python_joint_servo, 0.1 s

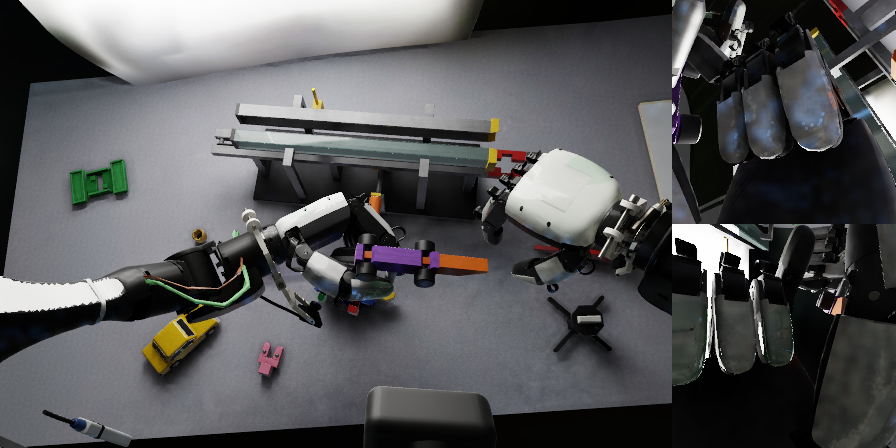R joints -26 -27 35 -47 18 -6, 311 -92 192, -50 67 -56, -75 -65 -10, 29, tips 48 100 69, 50 47 74, 23 76 8, 36 74 -7, 49 74 -22. L joints 51 -54 50 19 -49 -32, 270 37 206, -36 -83 44, 83 -49 -25, 10, tips 27 -96 61, 26 -60 64, 13 -81 2, 28 -79 -10, 44 -78 -23. Camera 142 22 852, 28 12 -95, 7 -99 -11
right.servo_j([-0.453, -0.472, 0.617, -0.825, 0.307, -0.100])
right.gripper.move(0.029)
right.move_thumb(0.048, 0.100, 0.069)
right.move_index(0.050, 0.047, 0.074)
right.move_middle(0.023, 0.076, 0.008)
right.move_ring(0.036, 0.074, -0.007)
right.move_little(0.049, 0.074, -0.022)
left.servo_j([0.899, -0.938, 0.879, 0.324, -0.850, -0.557])
left.gripper.move(0.010)
left.move_thumb(0.027, -0.096, 0.061)
left.move_index(0.026, -0.060, 0.064)
left.move_middle(0.013, -0.081, 0.002)
left.move_ring(0.028, -0.079, -0.010)
left.move_little(0.044, -0.078, -0.023)

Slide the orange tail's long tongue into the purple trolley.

right.servo_j([-0.453, -0.472, 0.617, -0.824, 0.307, -0.101])
right.gripper.move(0.035)
right.move_index(0.050, 0.048, 0.074)
left.servo_j([0.873, -0.912, 0.844, 0.325, -0.850, -0.462])
left.gripper.move(0.000)
left.move_thumb(0.027, -0.097, 0.061)
